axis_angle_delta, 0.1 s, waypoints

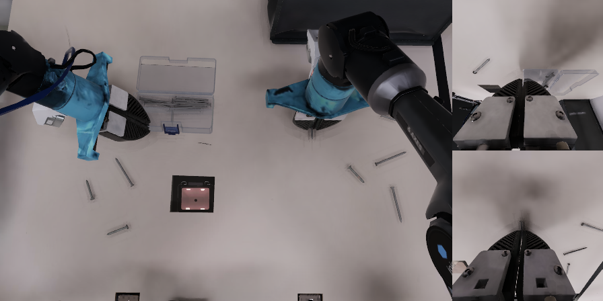R 357 -162 21, -2 1 -100, 0 -100 -1, 2. L 349 121 27, -4 -52 -85, 100 -4 -1, 2. Camera 119 -29 692, 27 1 -96, 0 -100 -1

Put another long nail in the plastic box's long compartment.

right position: 0.0 4.0 3.0; rotation: 0.35 -0.19 0.92 13.7; gripper: 0.0
left position: 0.0 0.0 0.0; rotation: 0.14 -0.96 -0.22 0.2; gripper: 0.0
